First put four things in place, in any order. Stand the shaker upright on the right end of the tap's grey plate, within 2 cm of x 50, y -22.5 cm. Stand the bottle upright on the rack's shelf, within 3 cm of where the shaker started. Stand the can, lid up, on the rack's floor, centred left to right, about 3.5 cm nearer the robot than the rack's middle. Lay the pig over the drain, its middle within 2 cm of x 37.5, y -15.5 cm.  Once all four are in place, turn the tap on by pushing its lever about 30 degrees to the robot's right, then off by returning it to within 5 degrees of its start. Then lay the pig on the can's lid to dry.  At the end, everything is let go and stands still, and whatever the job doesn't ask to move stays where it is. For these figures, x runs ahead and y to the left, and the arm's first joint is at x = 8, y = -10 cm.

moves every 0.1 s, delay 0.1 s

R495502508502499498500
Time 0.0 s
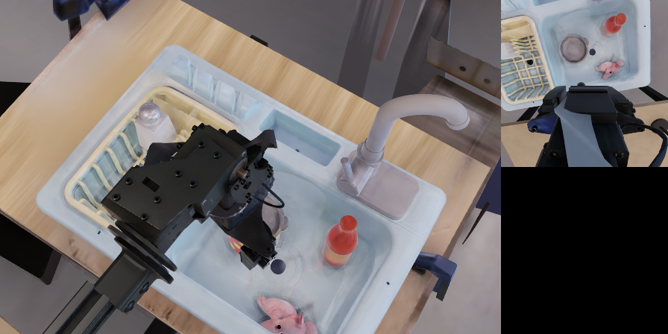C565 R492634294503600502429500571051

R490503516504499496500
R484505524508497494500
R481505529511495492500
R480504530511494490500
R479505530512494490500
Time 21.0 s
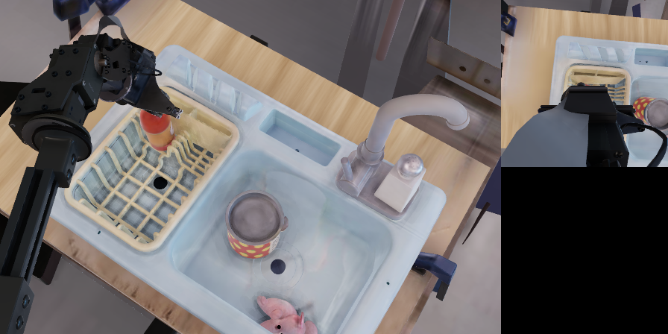C565 R470647336520592533412502548015

R499505502
R498505502
R498505501
R499504501
R500502501
hold
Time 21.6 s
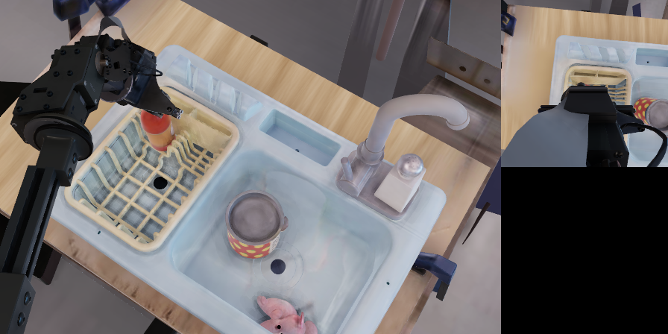C565 R470648336520592533412502548015

hold
R499501500499500500520
R500501500499501500520
R499501500500500501515
hold
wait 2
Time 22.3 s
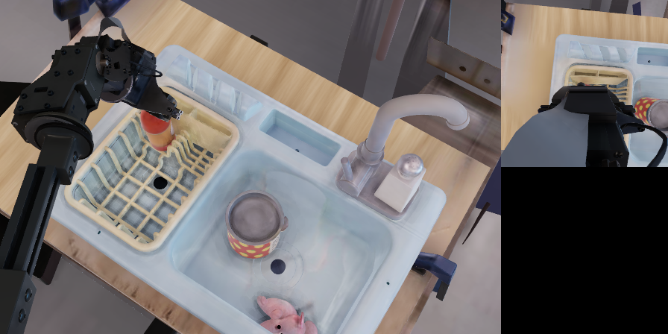C565 R470649337520592533412502548033

hold
R498488498
R496477495500499500500
R502471491500499501500
R507469488499500502500
R517481482497501502500
R524495478495500503500
R530503477494502503500
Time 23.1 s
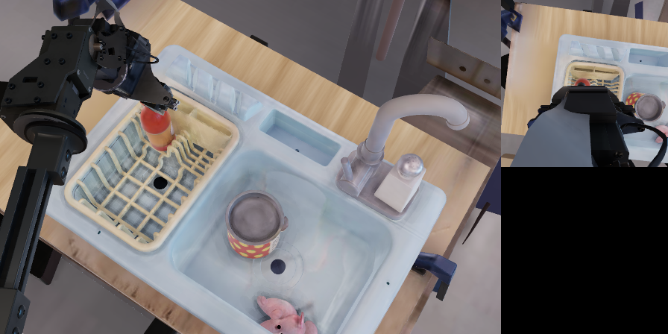C565 R470640333517594531410502544033

R530507476493502504500
R529511477492501504500
R529513478491502505500
R529513478491501505500
R529512478491501505500
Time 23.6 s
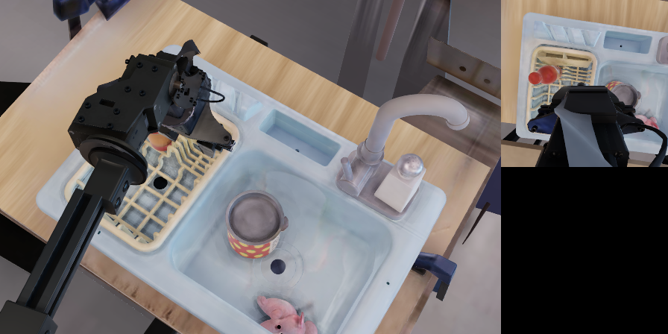C565 R484644322510598519410501543033

R529512477491502505500
R529513478491502505500
R527515478492501505500
R525514479493501504500
R517509485495502503500
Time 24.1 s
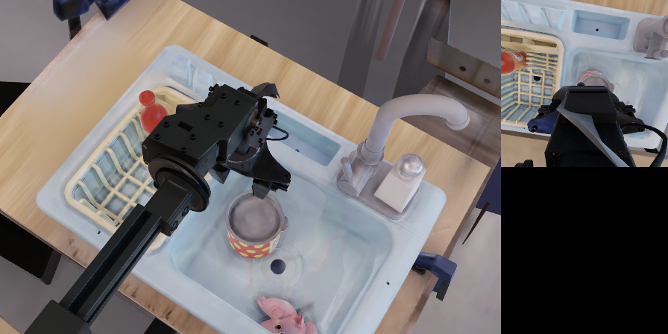C565 R496649312504600507409501541033

R514509488496502503500
R513511489496501502500
R514511489497501502500
R512509491
R509507492
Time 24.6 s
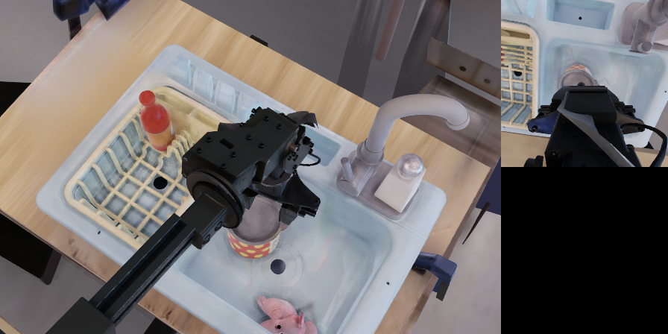C565 R502653307501600502409500542033

R505507495
R504508496
R503509497
R503509497
R504508497
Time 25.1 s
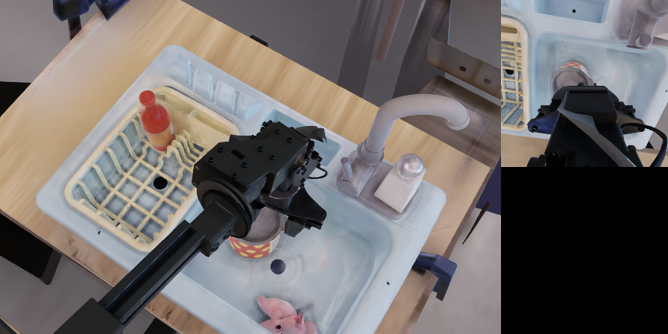C565 R504656305500600500409500542033

R503507497
R503505497
R502502498
R502502498
R502502498
R502502498
R502501499
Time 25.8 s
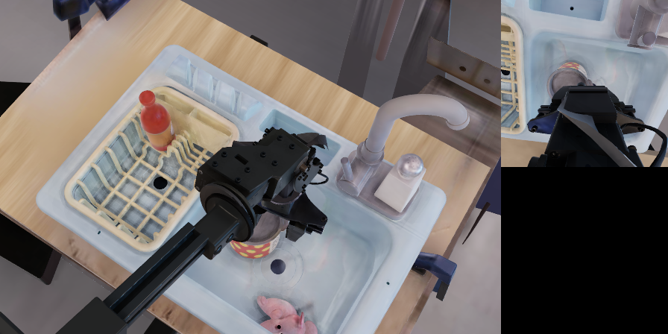C565 R504658305500600500409500542033

hold
hold
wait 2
R500505500499500500500
R501509500
R501511499
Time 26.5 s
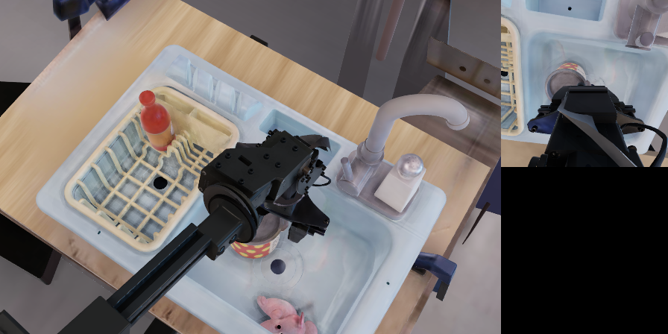C565 R505659305500600500409500542033

R500511499499501500500
R500508499
R500506498
R500504499499500499466
R500502500499500499466
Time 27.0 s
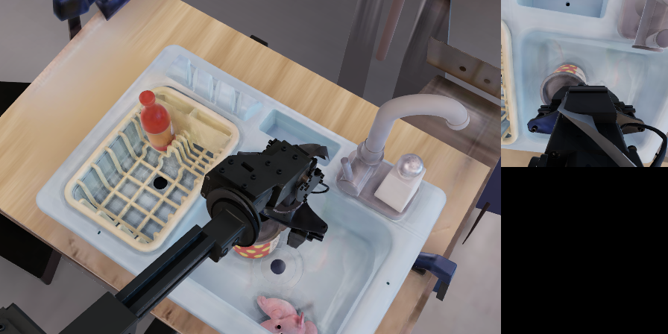C565 R505663305500600500409500543027

R500500500500500500480
R500500499500500500488
R499500500499500500488
R499500499499500500488
R499490499
R499480499
R499476500
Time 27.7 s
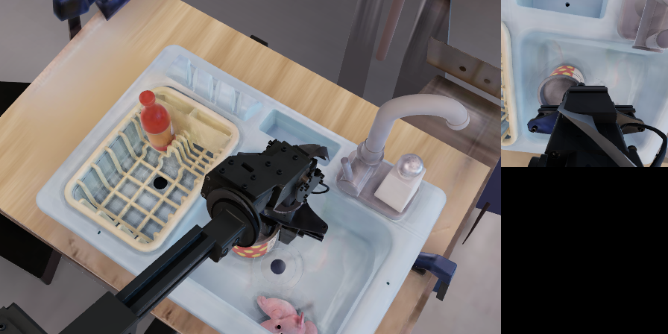C565 R505663305499600499410500543013

R499476501
R500483501
R500490501
R499494500
R499495500
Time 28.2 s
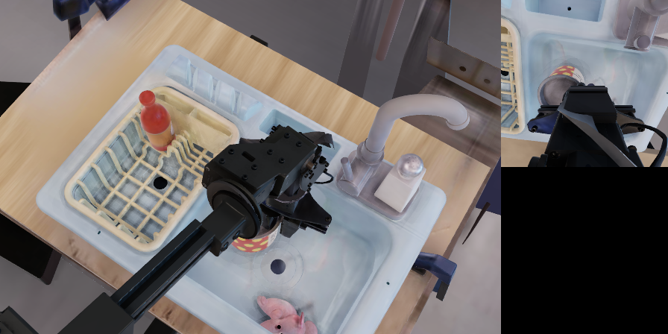C565 R505658305499600499410500543013

R499495500
R499496500
R500497500
hold
hold
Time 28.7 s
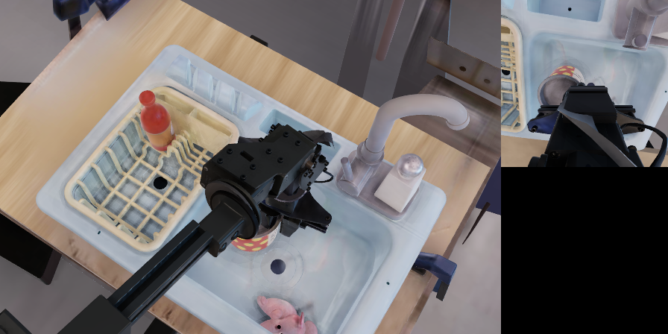C565 R505657305499600499410500543012

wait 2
R500490500501499500490
R499481500
R495472503
R490469504
R479479506500498500490
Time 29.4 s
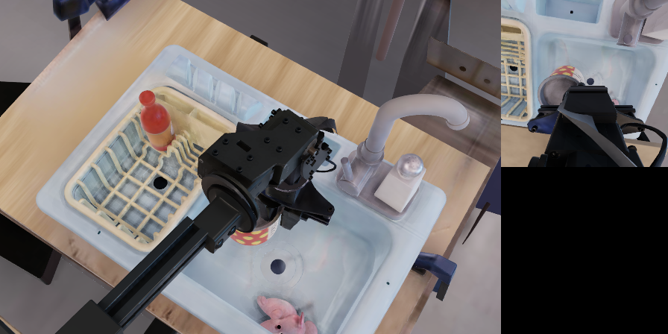C565 R504649304499600499410500543012

R468491509
R463498511501496500490
R463500511501496499490
R463500511501497499490
R462501511500497500490
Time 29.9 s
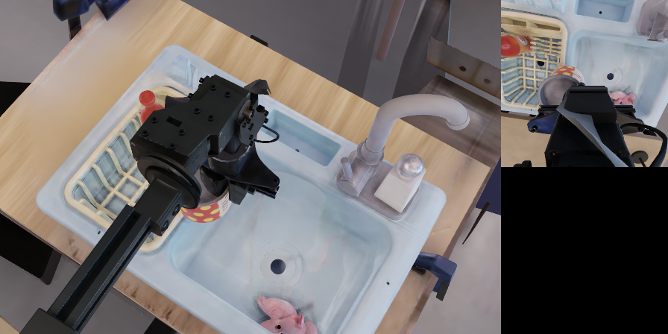C565 R490644309500600500409500542012

R462502511500497500490
R462503510500496500490
R469515508500496500490
R477525506499497501490
R487521503
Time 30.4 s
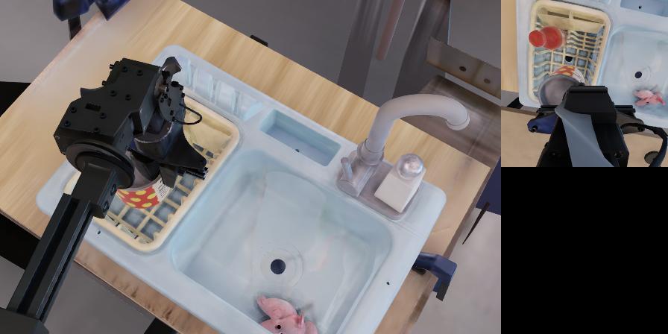C565 R474646314500600499408500539012

R494520502499498500490
R497522502
R498523500499498500490
R499520501
R499514501
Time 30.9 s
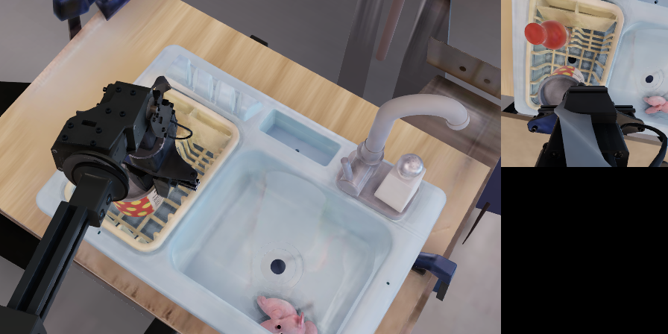C565 R472654314500600500407500538012

R498511501
R499512501
R499513501
R499513500
R499513500
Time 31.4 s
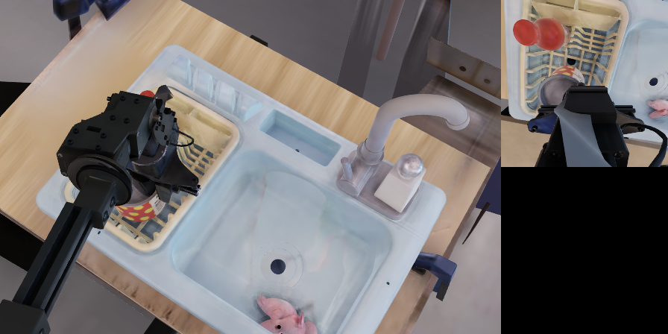C565 R472658314500600500407500538012

R499513501
R499510500
R499507501
R499505501
R500505501
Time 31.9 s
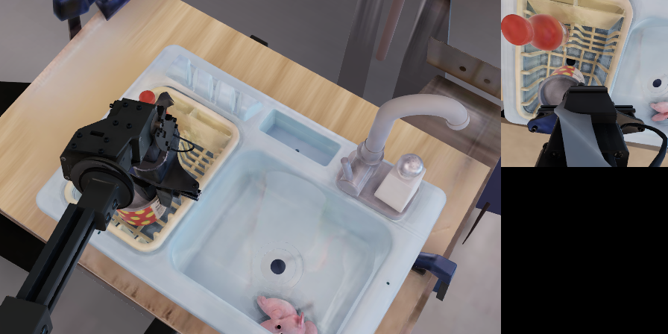C565 R472660314500600500407500538012

R499505501
R499505501
R499503500
R499502500
hold
hold
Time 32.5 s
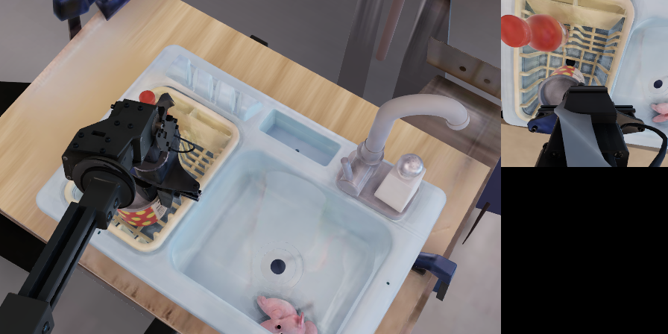C565 R472661314500600499407500537012

hold
hold
R500501500500500500514
R500501500500500500514
R500501500500500500511
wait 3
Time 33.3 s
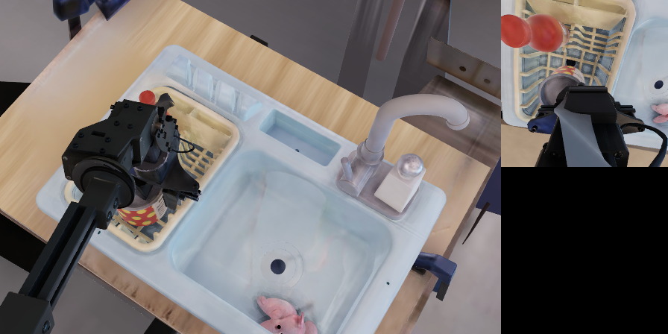C565 R472661314500600500407500537025

hold
R500489499
R499477499
R508476494
R516479488501499500500
R524486483502499500500
R529493481503499500500
R530497478502499501500
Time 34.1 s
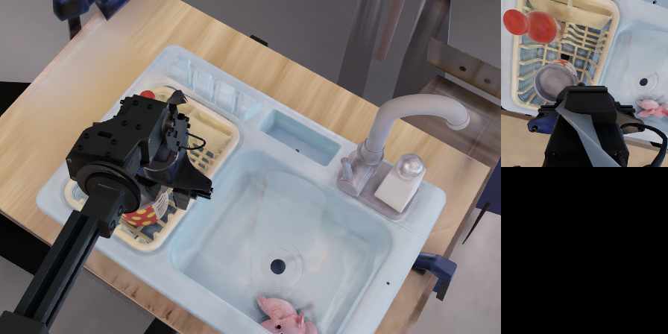C565 R477655311500600500405500531025

R529499477501499501500
R528499478501499500500
R528499478501499500500
R529499478501498500500
R529499478501498500500
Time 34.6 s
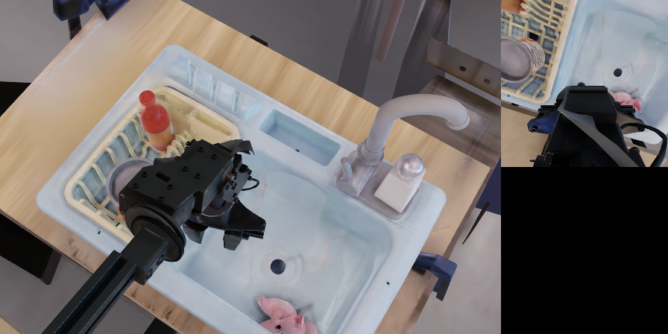C565 R490656299499600498402500522025

R529501478501499500500
R528503478501499500500
R529502478501499500500
R528501480501500500500
R518499487
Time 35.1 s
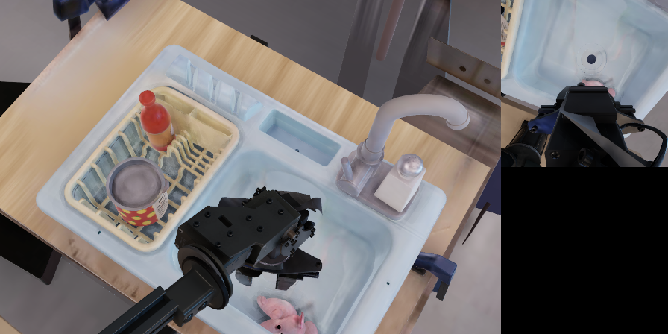C565 R502657288499600498401499514025

R515502489501502500500
R515504490501500500500
R516504489
R513503491501501500500
R509501494
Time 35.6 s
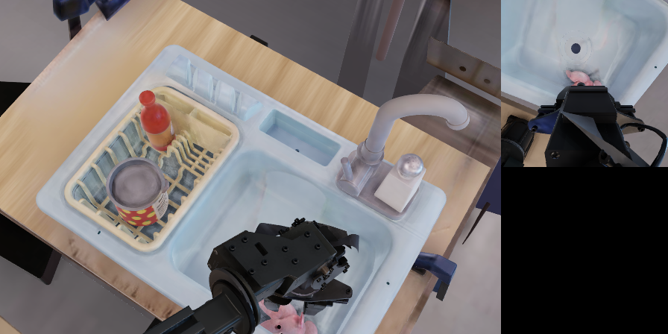C565 R509659283499600499401499512025

R505503497
R503506498
R503506497
R503507496
R502508496
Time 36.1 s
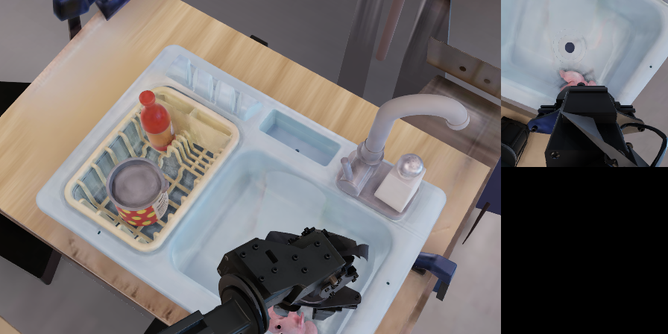C565 R511660282501600500401501511025

R502506497
R501503498
R501502498
R501500498
R501500498
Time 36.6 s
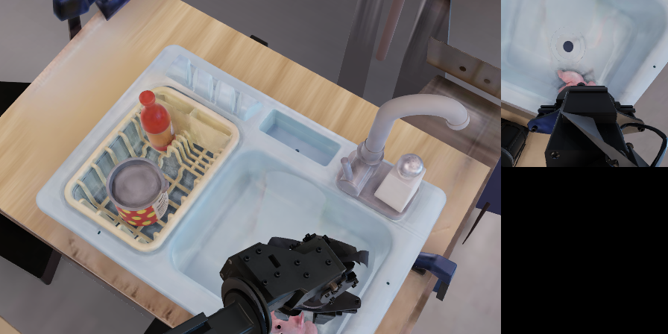C565 R511663282500600500401500512025

R501500498
R501500498
hold
hold
hold
hold
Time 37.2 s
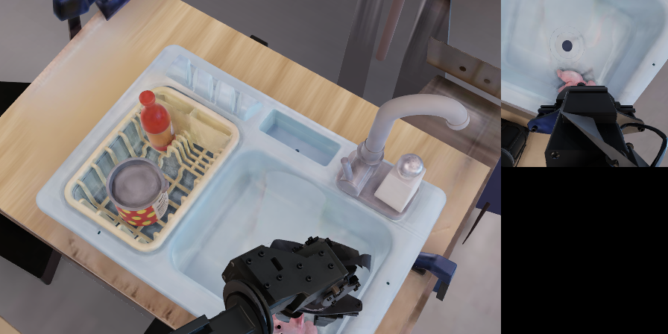C565 R511663281500600500401500513025

hold
R500506500
R501511500
R501514499
R500513500
R499511500
R500508500
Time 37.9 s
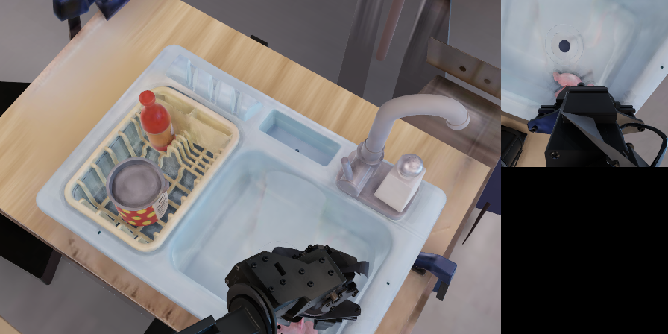C565 R511668281500600500401500513025

R500504500499499501475
R500502500499500501475
R500501500500500500488
hold
hold
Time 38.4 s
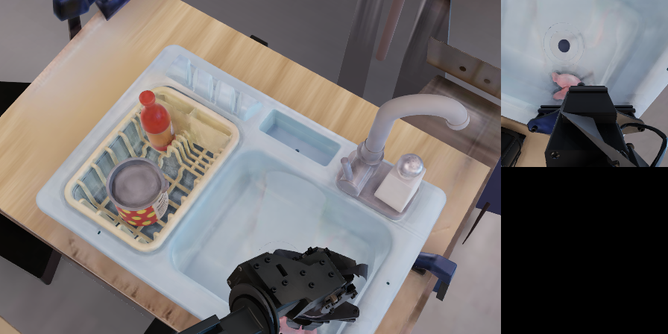C565 R511669281499600500401499513002

hold
R500493500
R500486500
R500485500
R500486501
R500489500
R501492500
R500495500
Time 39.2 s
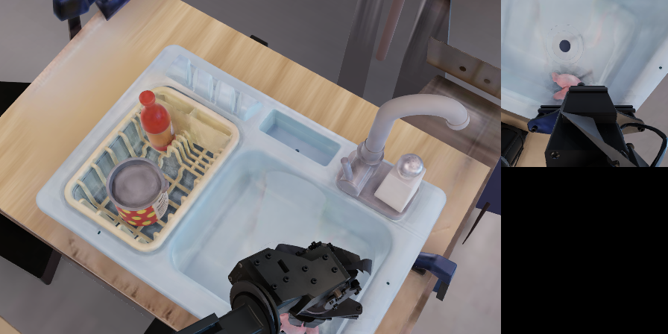C565 R512667281499600500401499513002

R500495500
R500496500
R500496500
R500497500
R500498500
hold
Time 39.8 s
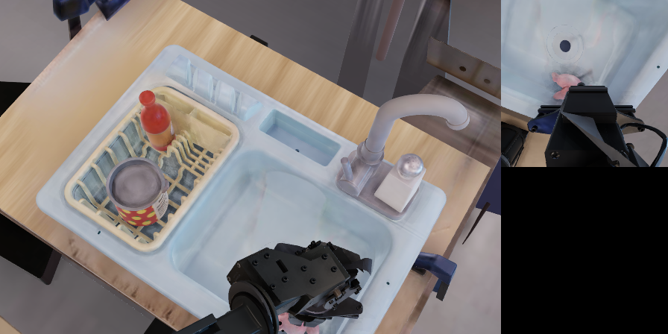C565 R512666281499600500401499513002

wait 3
R497502508500503501499
R494504516499506502499
R493505522499510503499
R492505524500510504499
R494506516500505503499
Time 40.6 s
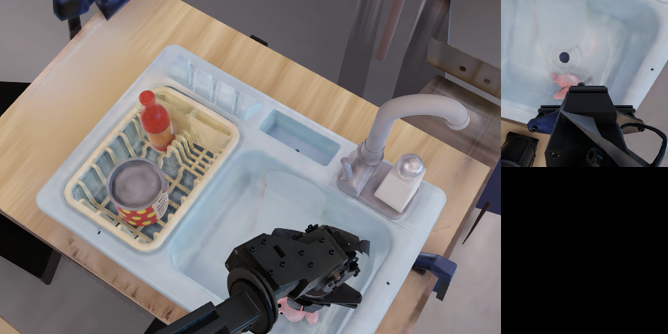C565 R511664285500600501403500524002

R495506513499504502499
R496507515499506502499
R495508515499505503499
R494507512499503503499
R495506509
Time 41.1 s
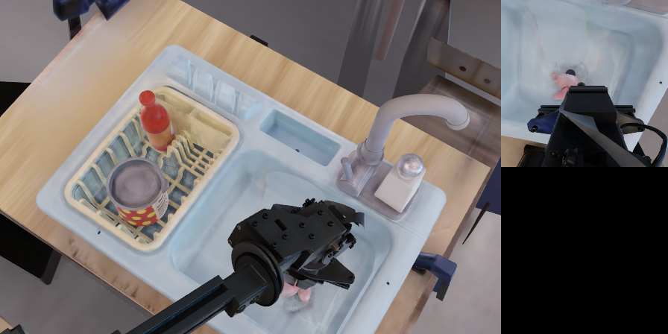C565 R510666292497600502407496536002

R496507508
R497508507500500500499
R498509508
R497509508
R497509506
